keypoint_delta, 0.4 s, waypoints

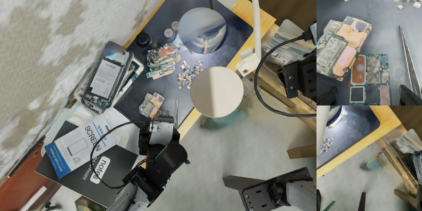R 302 649 203, -14 87 46, 95 -1 31, 98. L 5 934 111, 6 62 78, 99 3 -10, 64. Camera 960, 0 98 18, 100 0 0

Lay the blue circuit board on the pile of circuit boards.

R500500500 L498509500500502498500501498
